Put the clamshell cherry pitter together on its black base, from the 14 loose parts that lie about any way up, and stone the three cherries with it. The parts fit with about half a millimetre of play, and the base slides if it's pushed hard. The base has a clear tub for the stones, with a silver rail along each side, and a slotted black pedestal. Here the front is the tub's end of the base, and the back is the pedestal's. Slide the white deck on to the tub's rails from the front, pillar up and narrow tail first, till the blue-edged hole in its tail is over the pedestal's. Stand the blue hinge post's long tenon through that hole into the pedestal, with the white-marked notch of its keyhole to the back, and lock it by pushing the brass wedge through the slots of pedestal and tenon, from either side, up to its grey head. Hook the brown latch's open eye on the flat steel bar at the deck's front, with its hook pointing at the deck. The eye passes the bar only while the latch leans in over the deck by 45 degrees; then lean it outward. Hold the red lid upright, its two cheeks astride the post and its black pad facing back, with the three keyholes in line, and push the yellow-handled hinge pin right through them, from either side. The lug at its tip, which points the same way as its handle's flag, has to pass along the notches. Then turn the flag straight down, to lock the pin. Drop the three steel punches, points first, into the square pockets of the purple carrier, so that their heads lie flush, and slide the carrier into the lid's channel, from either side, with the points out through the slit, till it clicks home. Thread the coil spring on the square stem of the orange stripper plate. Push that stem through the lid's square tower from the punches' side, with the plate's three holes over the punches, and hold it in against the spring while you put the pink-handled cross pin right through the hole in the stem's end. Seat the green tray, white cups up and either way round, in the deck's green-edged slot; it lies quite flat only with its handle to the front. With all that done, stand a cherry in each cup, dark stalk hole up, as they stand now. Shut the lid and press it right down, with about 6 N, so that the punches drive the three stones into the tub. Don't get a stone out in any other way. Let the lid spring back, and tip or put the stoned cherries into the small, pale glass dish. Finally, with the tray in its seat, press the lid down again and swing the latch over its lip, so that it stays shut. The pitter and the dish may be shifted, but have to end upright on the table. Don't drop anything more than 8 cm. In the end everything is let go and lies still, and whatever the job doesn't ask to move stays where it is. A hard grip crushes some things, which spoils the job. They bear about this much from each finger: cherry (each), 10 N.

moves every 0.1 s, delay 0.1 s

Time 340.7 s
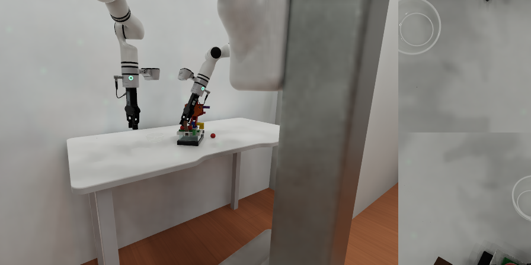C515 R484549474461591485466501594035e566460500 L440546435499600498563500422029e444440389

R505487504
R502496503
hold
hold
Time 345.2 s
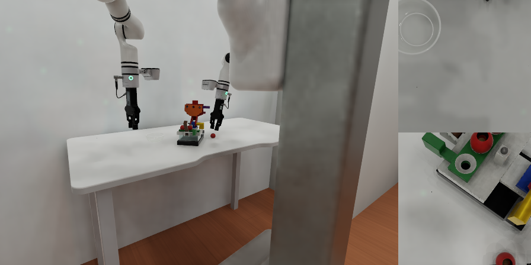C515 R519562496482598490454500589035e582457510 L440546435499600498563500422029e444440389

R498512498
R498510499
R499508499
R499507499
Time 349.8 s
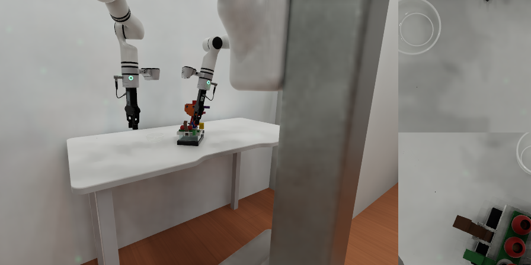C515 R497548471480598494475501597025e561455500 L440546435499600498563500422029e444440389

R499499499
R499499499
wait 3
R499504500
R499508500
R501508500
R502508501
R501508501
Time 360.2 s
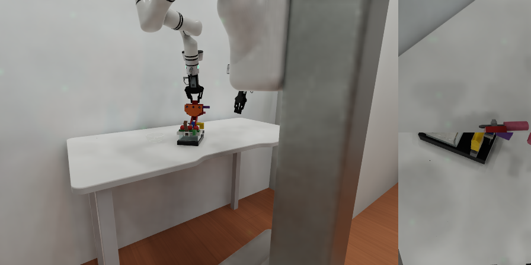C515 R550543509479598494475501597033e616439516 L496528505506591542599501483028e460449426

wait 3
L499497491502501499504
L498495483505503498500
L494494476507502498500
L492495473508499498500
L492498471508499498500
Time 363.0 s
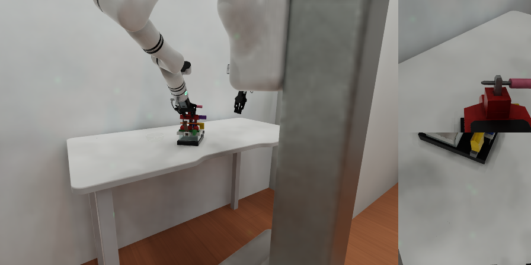C515 R550543509479598494475501597033e616439516 L490541470515561578598500481028e462467359

L498509495
L499509495501499500500
L499509496501499500500
L498511495501499499500
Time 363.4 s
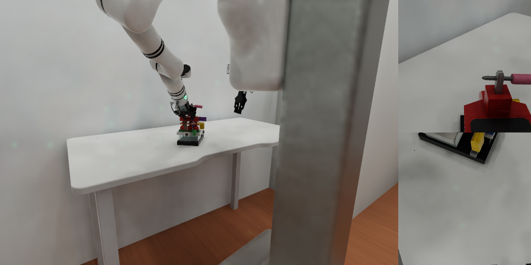C515 R550543509479598494475501597033e616439516 L490543469515559579598500481028e464468357

L498510496501500500500
L498508497
L499505497
L499502498
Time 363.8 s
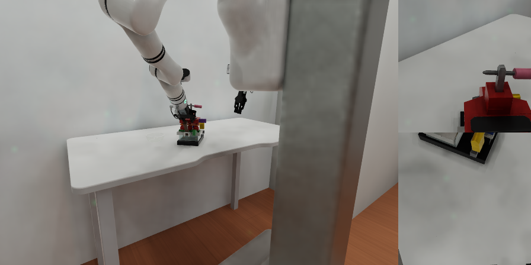C515 R550543509479598494475501597033e616439516 L490545468516558580598500481028e466469357

L499502498
L499502499
L499502499
L499502499
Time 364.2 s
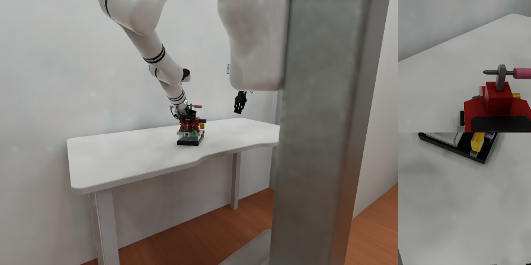C515 R550543509479598494475501597033e616439516 L490545468516558580598500481028e466469357

L499501499
hold
hold
hold
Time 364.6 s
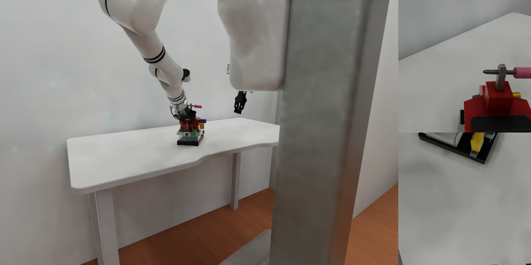C515 R550543509479598494475501597033e616439516 L490546468515558580598500481028e466469357

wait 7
L500496501499500500500
L501491503498500500500
L501488505497500501500
L501487506497501501500
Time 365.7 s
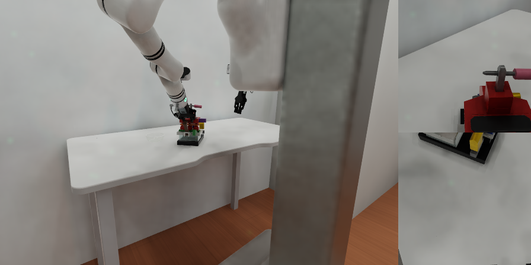C515 R550543509479598494475501597033e616439516 L490544468515561578598500481028e464468358

L501486507498501500500
L502487507498500501500
L502488508498500501500
L502487509498500500500
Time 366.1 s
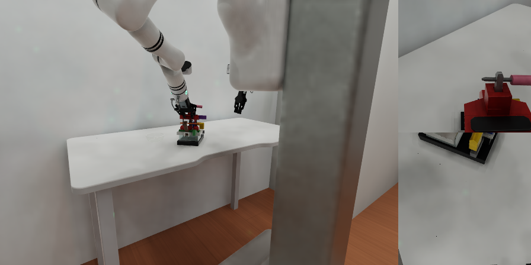C515 R550543509479598494475501597033e616439516 L490540469514565575598500481028e460466361

L502486510498501500500
L503486511498501501500
L503485512498501501500
L504484514498501500500
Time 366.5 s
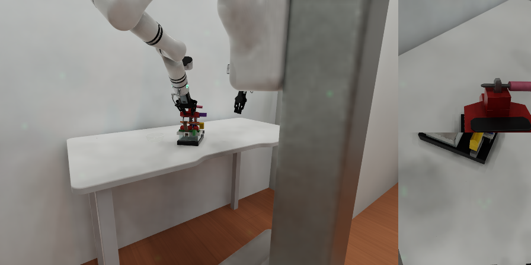C515 R550543509479598494475501597033e616439516 L490537472514570570598500481028e455463369

L505481519497501501500
L506479524495501502500
L508477530495501502500e486482554
L509479531495502502500e490478556
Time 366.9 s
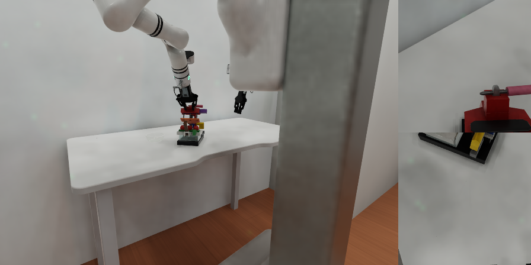C515 R550543509479598494475501597033e616439516 L491531478512577563598499483028e450458384

L508483532495502502500
L508486532495501501500
L509490532494501501500
L509493531494501502500
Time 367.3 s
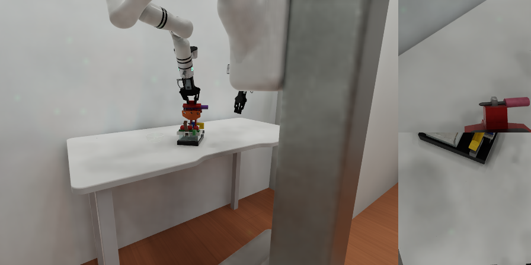C515 R550543509479598494475501597033e616439516 L493528488511583555598499482028e449452402

L507495521497501501500
L506497518498501500500
L506498519497500500500
L507499519497500501500
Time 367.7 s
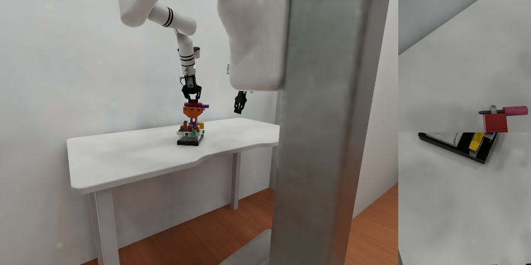C515 R550543509479598494475501597033e616439516 L494527495510587549598500481028e452448414

L506498514
L505499512499501500500
L505499511499501500500
L505499511499500500500
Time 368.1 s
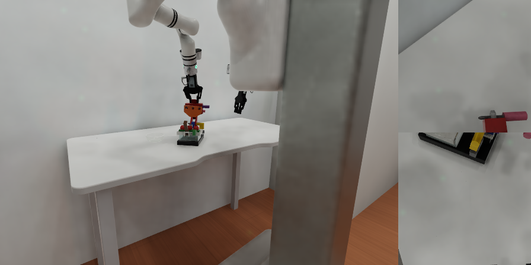C515 R550543509479598494475501597033e616439516 L495528500508589544598500481028e456446422

L505500511499500500500
L505500511499501499500
L505499510499501499500
L504499508
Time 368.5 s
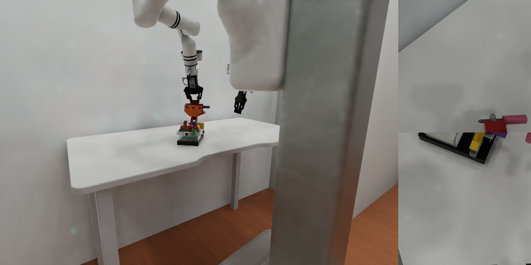C515 R550543509479598494475501597033e616439516 L496529503508591541598500481028e459446425

L504498505
L503498504
L503498504
L503498504
L503498504
L503498503
L503498503
L503498502
L502498502
L502498502
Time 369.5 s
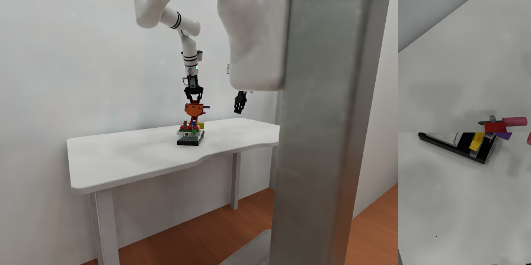C515 R550543509479598494475501597033e616439516 L496529504508591542598500481028e460446426

L502498501
L501499501
L501499501
L501499501
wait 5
L501499501500500500514
L501499501500500500511
L496505494498500502507
L495506493
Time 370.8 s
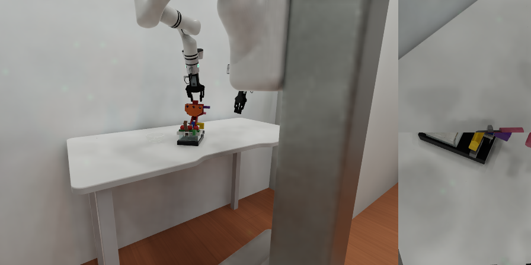C515 R550543509479598494475501597033e616439516 L497527505509590543598499480038e460445426

L497504496
L498503497
L498495495
L498488493
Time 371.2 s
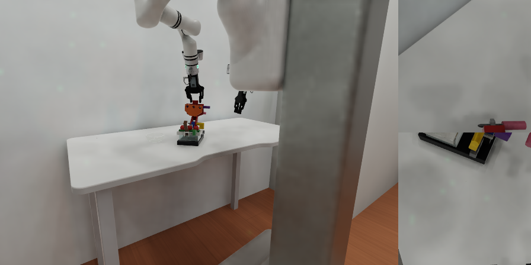C515 R550543509479598494475501597033e616439516 L497528504509590542598500480038e459445426

L497480493
L496477491
L496485495
L497495499
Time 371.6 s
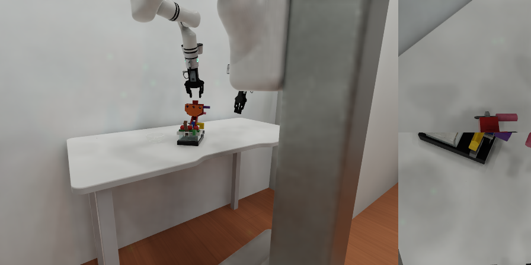C515 R550543509479598494475501597033e616439516 L496521500509590542598500480038e457442424

hold
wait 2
L499498496499496499500
L498498492497492499500
L497499487496488499500
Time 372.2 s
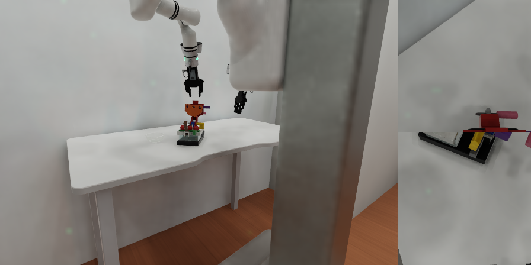C515 R550543509479598494475501597033e616439516 L496521498507591540599498487038e456441424

L497499484495486498500
L497501482495485498500
L496502482495483498500
L497504481495484499500
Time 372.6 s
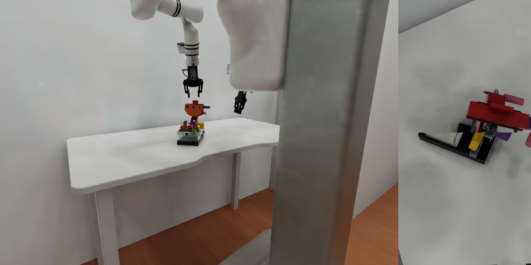C515 R550543509479598494475501597033e616439516 L494521492502594535599495509038e457440424

L498506481495484499500
L499508480495484499500
L498510480495484500500
L498513480496484500500
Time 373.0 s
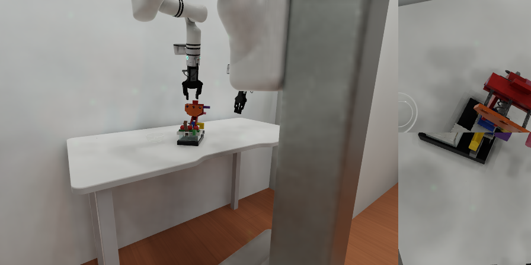C515 R550543509479598494475501597033e616439516 L493523484495596528594494535038e458441425

L499514480496484500500
L499517479496484500500
L499517481496485500500
L500512487497491500500
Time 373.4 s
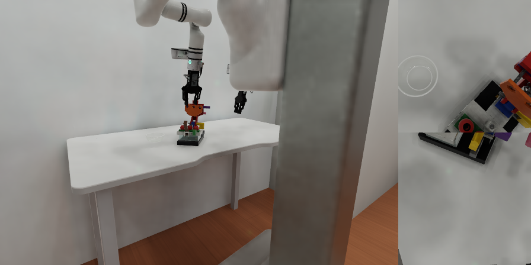C515 R550543509479598494475501597033e616439516 L492530475489597519580497560038e460446426

L500510490498493501500
L498511490499492501500
L500510490498493500500
L500508492498494500500
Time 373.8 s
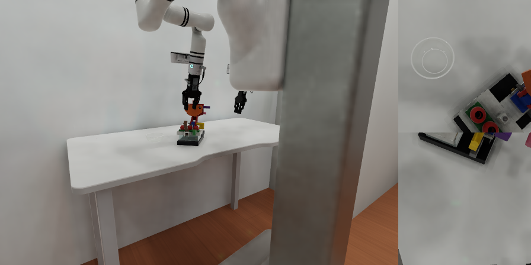C515 R550543509479598494475501597033e616439516 L491533471486598517574499567038e461448426

L500507494499495500500
L499506494499496500500
L499506494499496500500
L500507495499496501500
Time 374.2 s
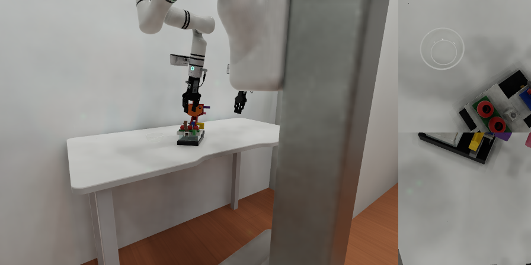C515 R550543509479598494475501597033e616439516 L491536469485598514569500573038e461450426

L500507495499496501500
L500505496
L500503498
L500501499
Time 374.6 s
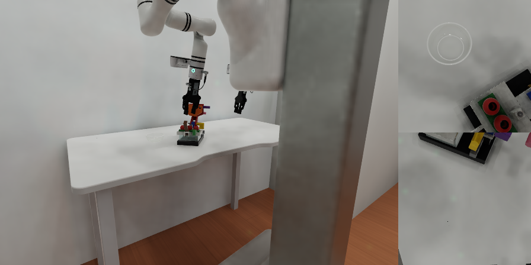C515 R550543509479598494475501597033e616439516 L491538468484598513566501575038e462452426

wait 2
L492509506500499500505
L484517513500500500505
L484521514500500500496
L488520511500499500493
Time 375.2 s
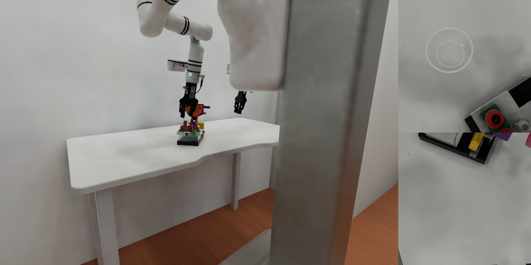C515 R550543509479598494475501597033e616439516 L486543472483598513566501575041e462453425

L494514506
L497512503
L499513502
L499513501
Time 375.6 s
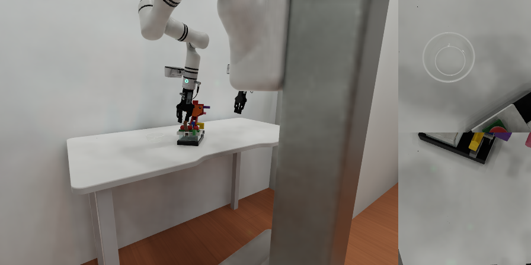C515 R550543509479598494475501597033e616439516 L483549474483598513565502576036e463456425

L500510501
L500508501
L500508501
L499508501
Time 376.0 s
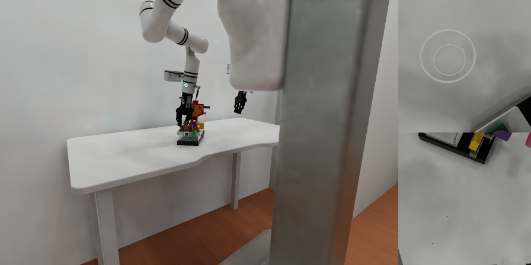C515 R550543509479598494475501597033e616439516 L483552474483598513565501576036e464457425

L500506500
L500505500
L500505501
L500503500500500499493
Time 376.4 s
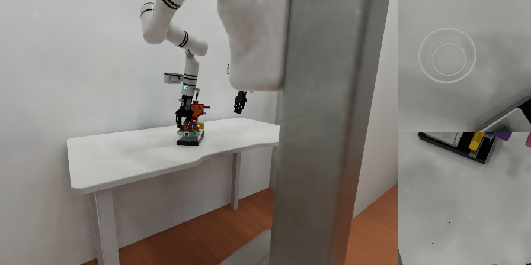C515 R550543509479598494475501597033e616439516 L482554474483598513565501576036e464458424

L501502500500500499493
L500501500500500500490
L500500501500500500493
hold
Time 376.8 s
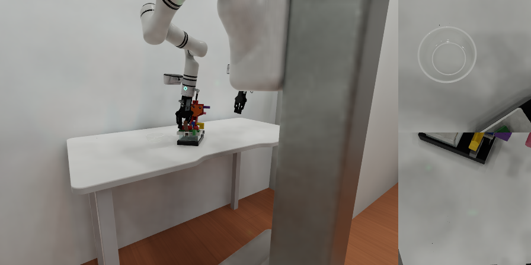C515 R550543509479598494475501597033e616439516 L483555474484598513565501576025e464459424

hold
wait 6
L500491500
L499482500
L484481503500503501500
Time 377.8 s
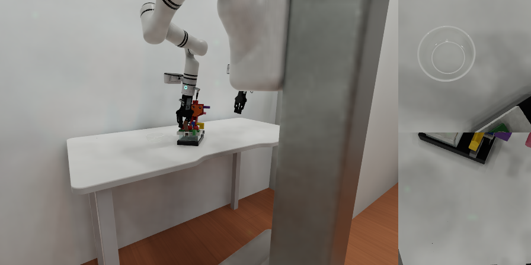C515 R550543509479598494475501597033e616439516 L483551474484598512566501576025e463457424

L469484504500506501500
L473489503501503500500
L471499502501502500500
L468506503500505500500
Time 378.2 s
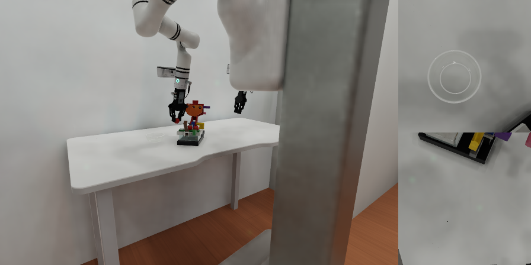C515 R550543509479598494475501597033e616439516 L475547476485598514571501570025e459453421

L462507503500504500500
L468511502501503500500
L473514501501502500500
L479514500500502500500
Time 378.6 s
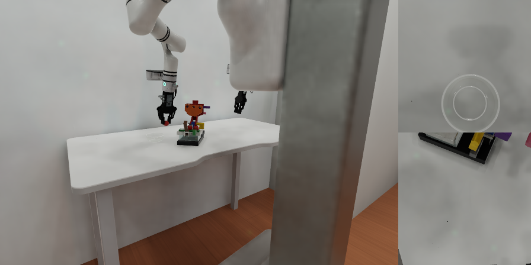C515 R550543509479598494475501597033e616439516 L462551478486598516577500564025e456453417

L483511500500501500500
L490508499
L492508499500501500500
L493508499
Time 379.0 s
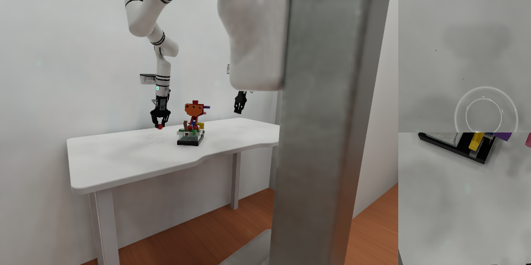C515 R550543509479598494475501597033e616439516 L456555478487598517579500562025e456455416

L494507499499501500500
L495506499
L495506500
L495506500500501500500
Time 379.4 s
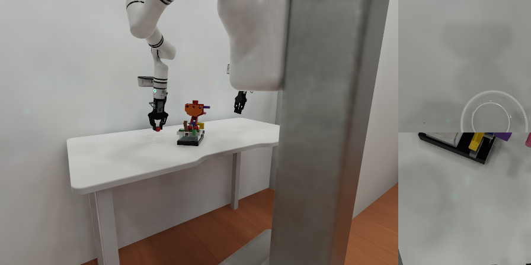C515 R550543509479598494475501597033e616439516 L453557478487598516579501561025e457456416

L496505500
L498503499
L499502499
hold
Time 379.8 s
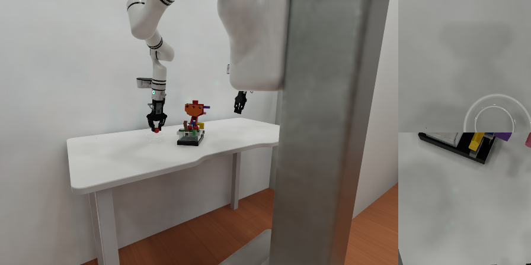C515 R550543509479598494475501597033e616439516 L452559478487598516580501560025e457456417

hold
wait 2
L500506499
L500511499
L501511499
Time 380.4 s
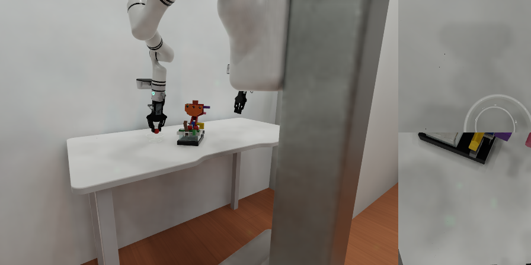C515 R550543509479598494475501597033e616439516 L452560478487598516580500561025e458457417

L501509499
L500508500
L499508499500501500500
L500507499
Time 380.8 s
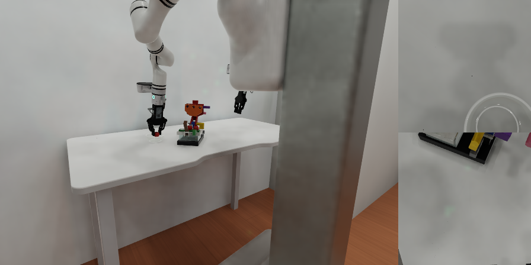C515 R550543509479598494475501597033e616439516 L452564478487598517580500560025e459459417

L500507499
L500506500
L500504499
hold
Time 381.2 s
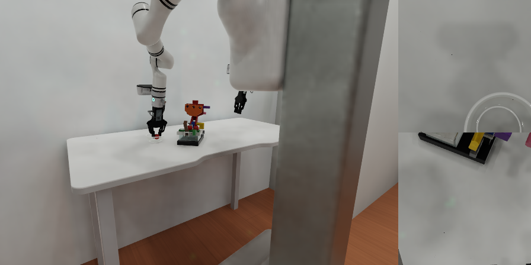C515 R550543509479598494475501597033e616439516 L452566478487598517580500560025e460460417

hold
hold
hold
L500500500500500500505
L500500500500500500505
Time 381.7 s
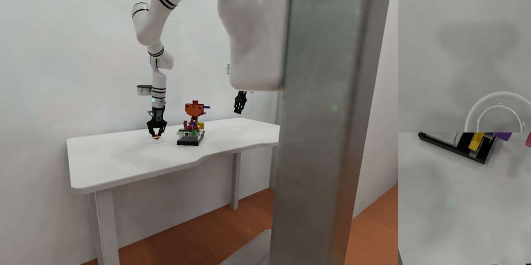C515 R550543509479598494475501597033e616439516 L452566478487598517580500560026e460461417

hold
hold
hold
hold
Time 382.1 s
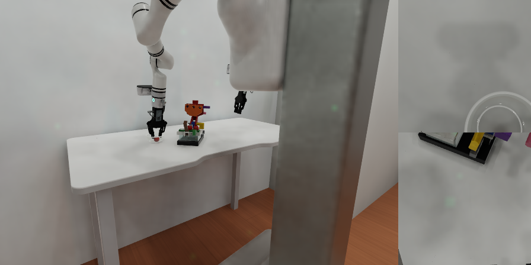C515 R550543509479598494475501597033e616439516 L452566478487598517580500560029e460460417

L501493499
L502486498
L500479496
L499475496
L498484498
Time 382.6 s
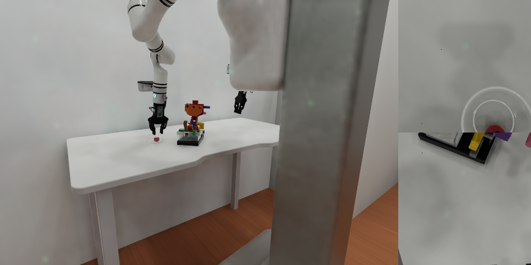C515 R550543509479598494475501597033e616439516 L454561477488598516580500560029e458458416

L496494500
L498498500
L499498500
hold
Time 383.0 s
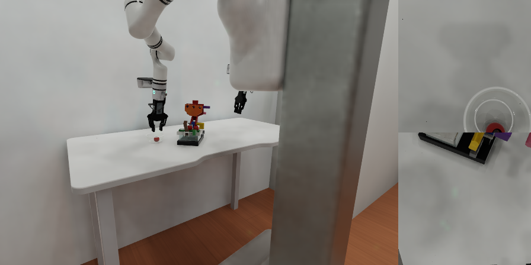C515 R550543509479598494475501597033e616439516 L454558477487598517580500560029e456456415

hold
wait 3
L503494500500504500506
L506488499499507500506
L509481497498512500500
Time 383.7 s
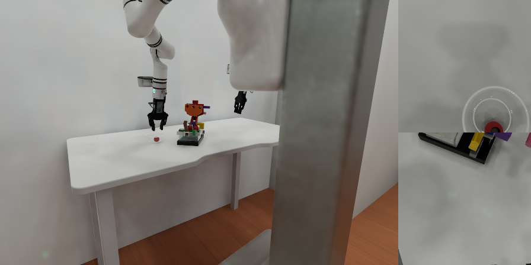C515 R550543509479598494475501597033e616439516 L455556476488598516583501556034e455454414

L512477497498516500500
L512476497498517500500
L512476496498517500500
L512478497499518499500
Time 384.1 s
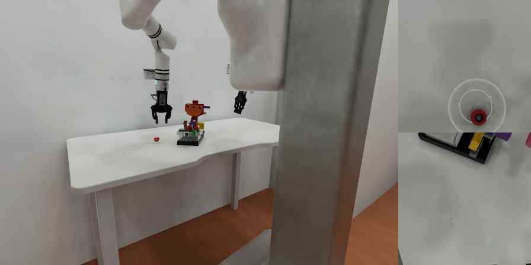C515 R550543509479598494475501597033e616439516 L461546474493599515594502533035e452449413

L513480497499518499500
L512482495499517500500
L514483496499518500500
L513485496499517500500
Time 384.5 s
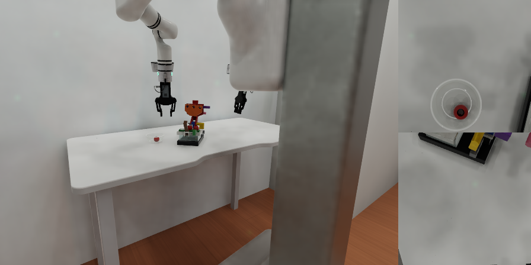C515 R550543509479598494475501597033e616439516 L466539472498599515600501506035e450444412

L514487497499517500500
L514489496499518499500
L514490497500518499500
L513493496500517499500
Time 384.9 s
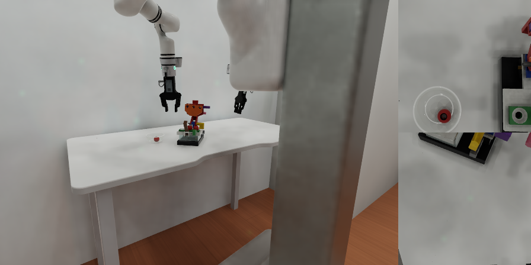C515 R550543509479598494475501597033e616439516 L472534471503599514598500479035e449441412

L514495496500518499500
L514497496500518499500
L515498496501517499500
L515500496501517499500
